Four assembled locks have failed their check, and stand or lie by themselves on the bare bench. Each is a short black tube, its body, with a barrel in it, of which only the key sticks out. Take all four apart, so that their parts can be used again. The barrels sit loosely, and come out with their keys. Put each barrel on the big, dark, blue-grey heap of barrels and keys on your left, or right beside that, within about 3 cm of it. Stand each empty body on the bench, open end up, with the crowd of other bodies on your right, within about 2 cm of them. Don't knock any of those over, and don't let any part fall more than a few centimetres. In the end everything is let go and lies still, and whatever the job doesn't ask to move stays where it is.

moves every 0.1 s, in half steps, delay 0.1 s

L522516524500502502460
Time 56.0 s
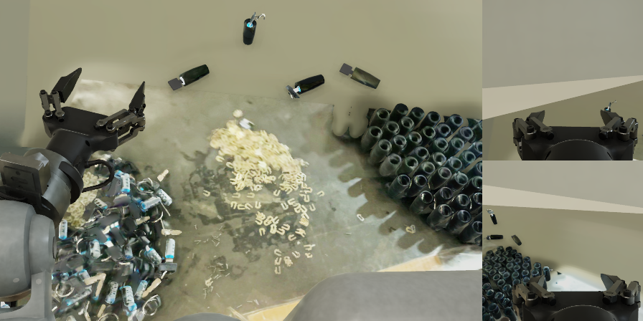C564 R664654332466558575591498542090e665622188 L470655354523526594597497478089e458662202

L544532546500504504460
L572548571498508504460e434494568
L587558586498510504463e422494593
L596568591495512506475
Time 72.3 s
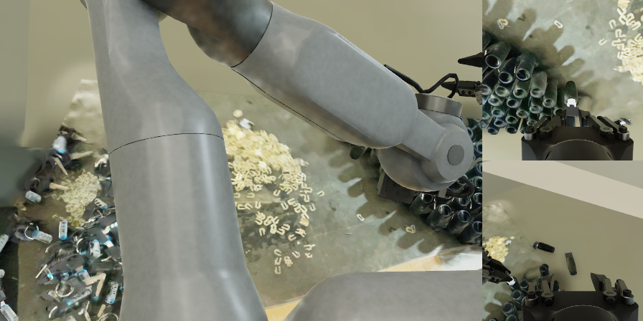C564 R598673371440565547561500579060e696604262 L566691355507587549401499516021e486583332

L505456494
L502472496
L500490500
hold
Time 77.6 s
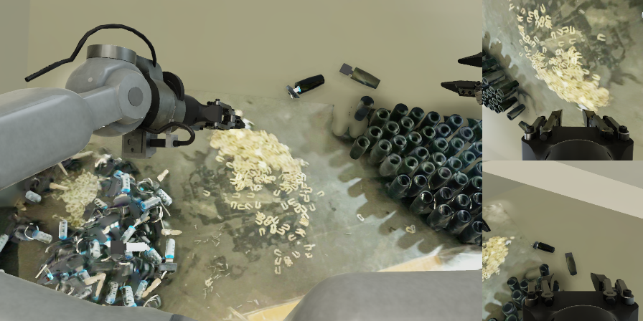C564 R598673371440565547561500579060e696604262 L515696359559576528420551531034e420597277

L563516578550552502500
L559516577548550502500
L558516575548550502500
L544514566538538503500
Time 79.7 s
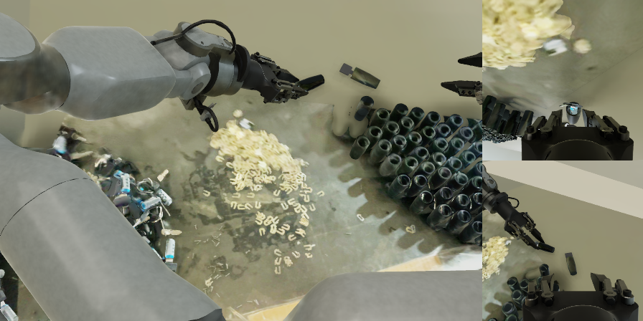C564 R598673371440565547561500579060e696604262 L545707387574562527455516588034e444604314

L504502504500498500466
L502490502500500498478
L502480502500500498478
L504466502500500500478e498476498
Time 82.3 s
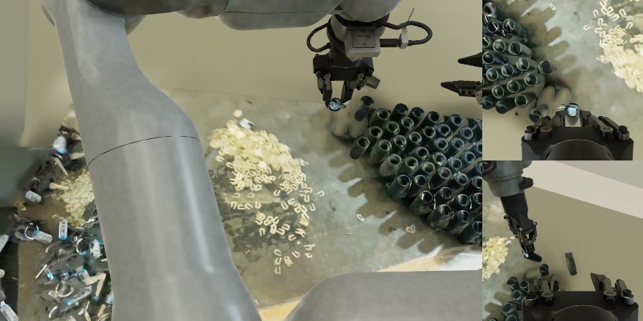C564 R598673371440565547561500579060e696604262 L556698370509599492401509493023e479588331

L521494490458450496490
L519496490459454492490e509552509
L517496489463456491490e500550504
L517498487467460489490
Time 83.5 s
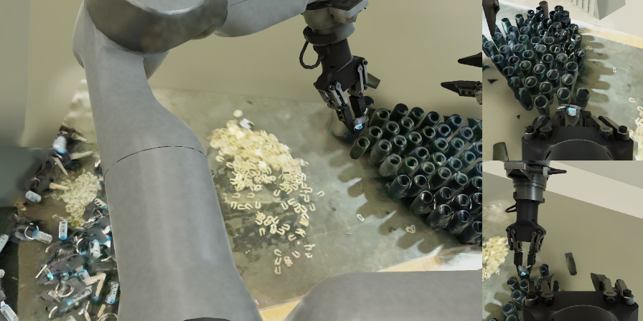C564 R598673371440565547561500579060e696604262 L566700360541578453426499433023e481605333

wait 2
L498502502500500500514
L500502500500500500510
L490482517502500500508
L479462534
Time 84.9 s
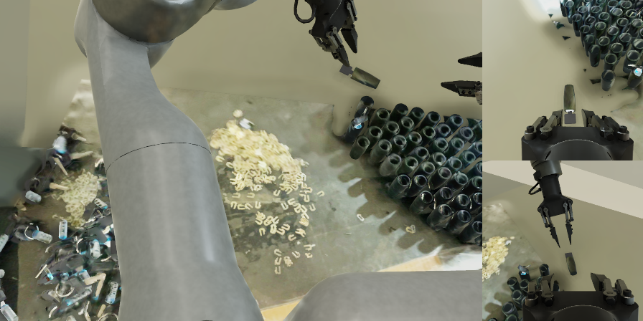C564 R598673371440565547561500579060e696604262 L565696394551585487452515414032e483601334

hold
hold
hold
L512522497
L523542494500498500500
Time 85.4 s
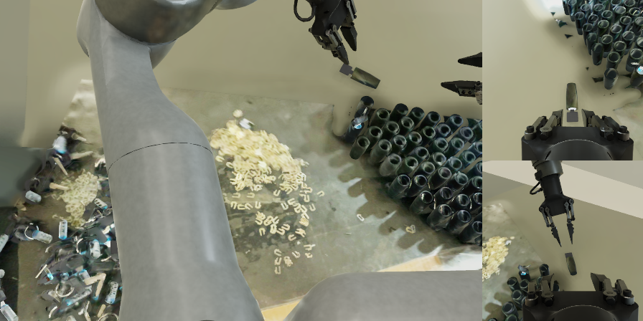C564 R598673371440565547561500579060e696604262 L566696395551585487453515413032e484602334

L527552490
L525548492
L518534496
L512526497
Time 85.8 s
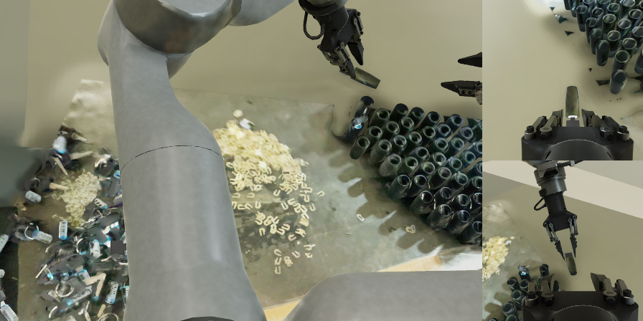C564 R598673371440565547561500579060e696604262 L571705393551585487453515413032e487607335

L504512502500498502468
L500504502500498502468
L498492502500500500478
L498484502500500500478e490500499
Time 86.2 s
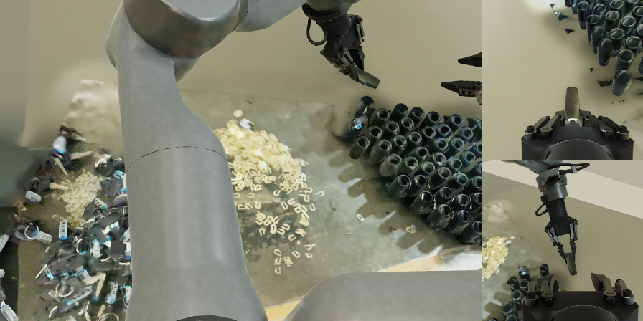C564 R598673371440565547561500579060e696604262 L572707393551585487454515413023e489608335

L498470502502500500478
L502460500
L502472500
L502488500
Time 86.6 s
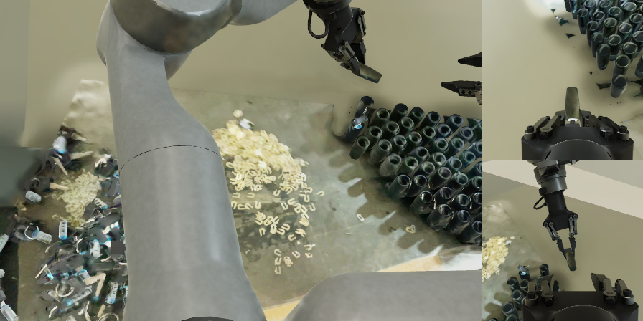C564 R598673371440565547561500579060e696604262 L572702393551585488454515413023e487606335

hold
hold
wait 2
L501486494512512499490
L501472488526526498490
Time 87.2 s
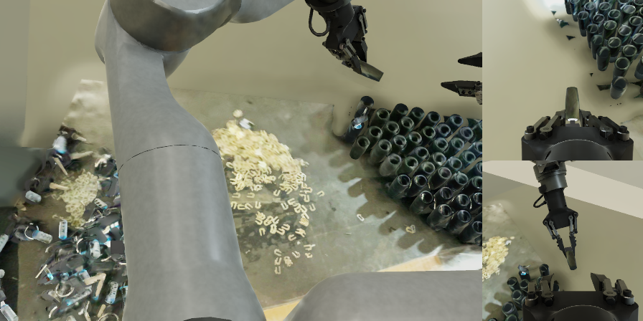C564 R598673371440565547561500579060e696604262 L572701393551585489452517414023e485604334

L502454476540540498490
L503448468549546496490
L504446456551550496490
L504448450550552498490
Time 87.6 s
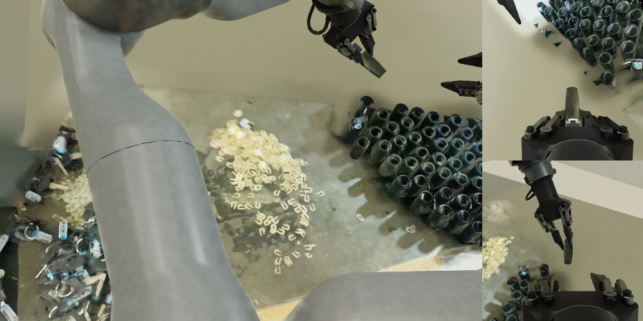C564 R598673371440565547561500579060e696604262 L571692391551586502432542440023e475594331

L505456444550552498490e437460466
L503462440551550496490e435472464
L504474430551550496490
L504482426551550496490
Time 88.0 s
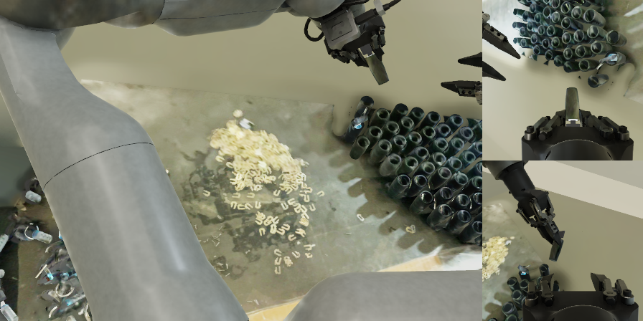C564 R598673371440565547561500579060e696604262 L571683383556581517419558488023e462586324

L505494424549548496490
L500500428546546498490
L502502430544546498490
L502502434544544498490
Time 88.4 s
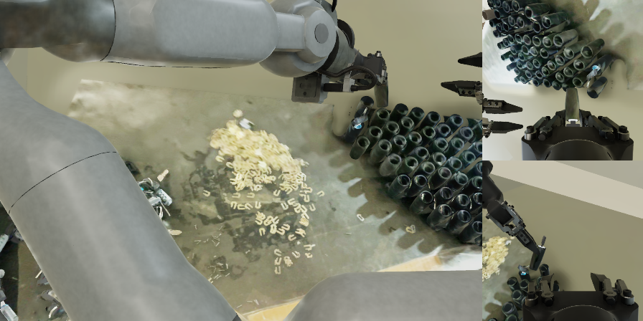C564 R598673371440565547561500579060e696604262 L572681370565572525425554538023e452585318

L500504436544544498490
L500502434544544498490
L497502438544542498490
L497502440545542496490
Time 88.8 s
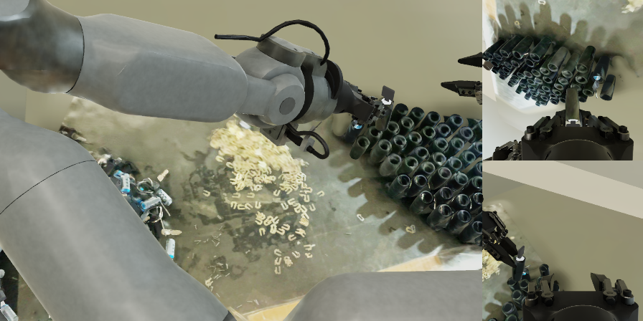C564 R598673371440565547561500579060e696604262 L572681358574562526445535576023e447586314

L497510444540538498490
L497518446536534499490
L500538456528530498490
L499556470522524498490
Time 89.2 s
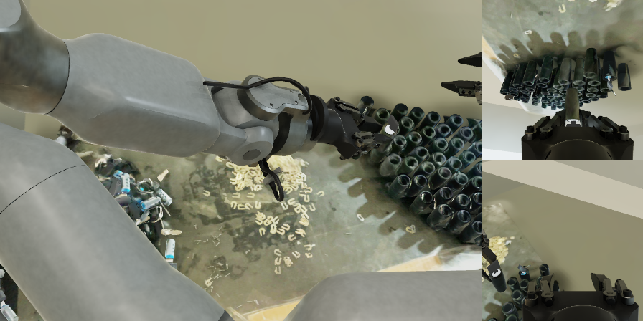C564 R598673371440565547561500579060e696604262 L572682348582553521470509595023e445587313

L495568488514512501490
L496572496506504503490
L498560498
L498550502
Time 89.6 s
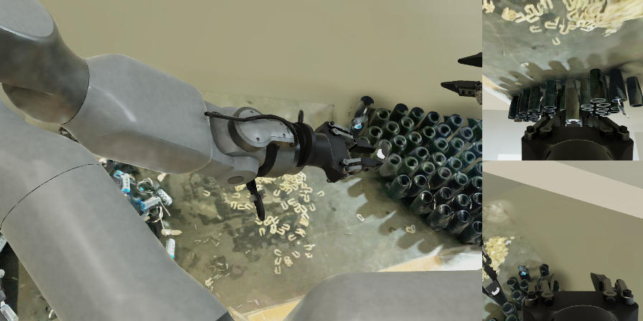C564 R598673371440565547561500579060e696604262 L572695344584551519478500598023e448594316

L500526504
L500510500
hold
hold
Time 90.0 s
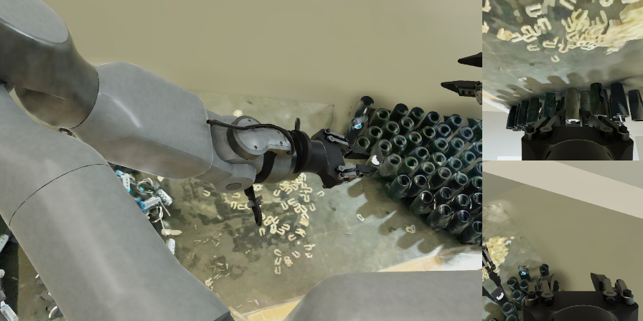C564 R598673371440565547561500579060e696604262 L572699345584551519478500598023e450597318

hold
L500500500500500500515
L500500500500500500515
L502490500494492522512
L504478502486484545500
L516458495488488543500
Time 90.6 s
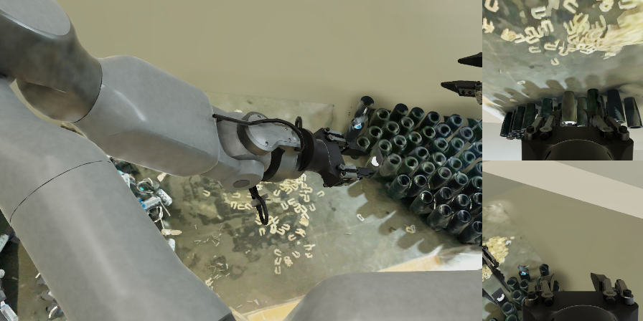C564 R598673371440565547561500579060e696604262 L571700346576562521472501596035e452593319

L515464493493490536500
L507482495496496520465
L506488497500502504465
L498494500500500500476
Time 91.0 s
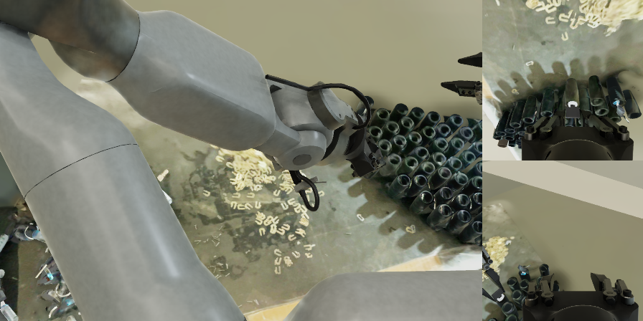C564 R598673371440565547561500579060e696604262 L573695345560577521467500594022e459580321

L498488502500500500480
L498472500498500500480
L500458500500500500480
L502450502
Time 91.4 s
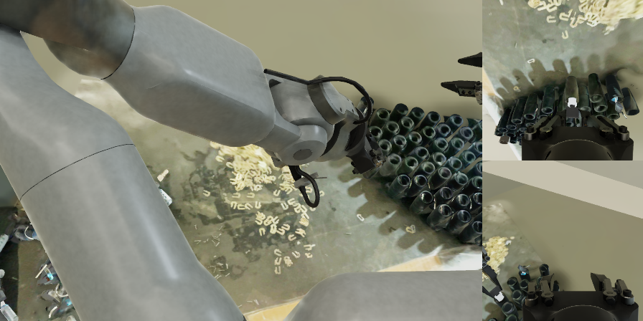C564 R598673371440565547561500579060e696604262 L573692345560577521467501594021e458579320

L500452498
L500470500
L500490498
L500500498
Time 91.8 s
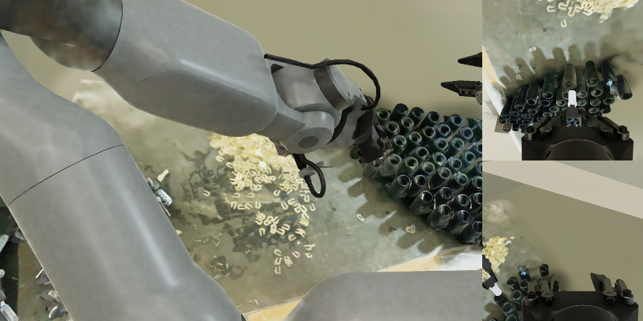C564 R598673371440565547561500579060e696604262 L573684345560577522467499594021e456574317

hold
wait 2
L473500490488486501490
L448500479478472502490
L421498467470458503490
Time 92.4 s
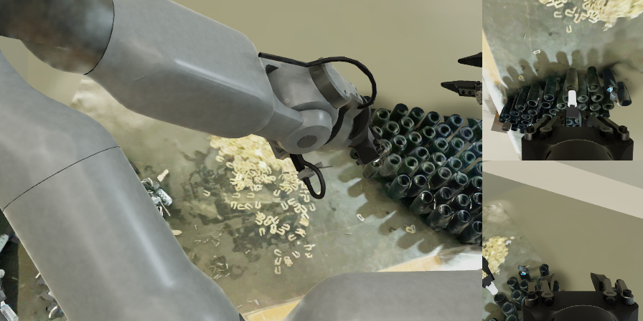C564 R598673371440565547561500579060e696604262 L569684344558578521460505591021e453573314

L404498455462450503490
L398498451460448502490
L396500455460448502490
L396498455460446502490
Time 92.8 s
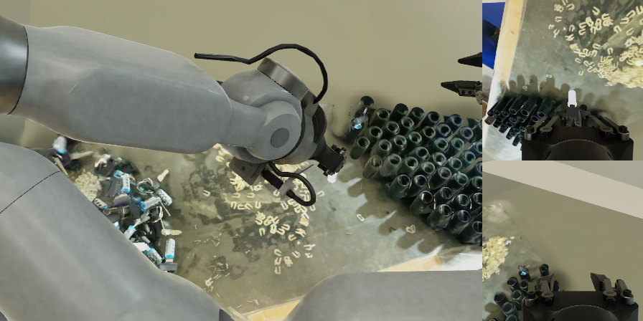C564 R598673371440565547561500579060e696604262 L548684336549585518429527566021e439573300

L393498457459444504490
L396498455460446502490
L395498457460446502490
L395500459460444502490
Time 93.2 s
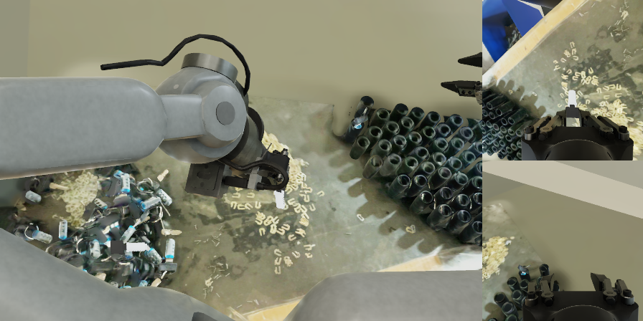C564 R598673371440565547561500579060e696604262 L526684325541591508410539521021e426576280

L395498461460444502490
L393498462460444502490e467546395
L393500464460444502490e473568395
L397504467462446503490
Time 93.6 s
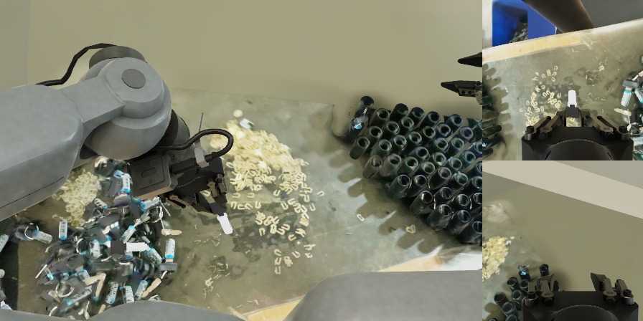C564 R598673371440565547561500579060e696604262 L503684315538592495411535471021e418584258

L404508468464448503490
L422508475470456501490e509450471
L424512479473464506490e511436485
L438514478476468502490
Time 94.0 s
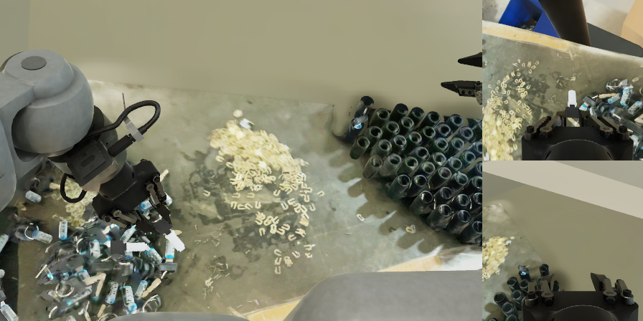C564 R598673371440565547561500579060e696604262 L486686308540590485426522436021e417586245

L440516479478468502490
L436520476476466504490
L432522476474464504490
L440536479478472504490
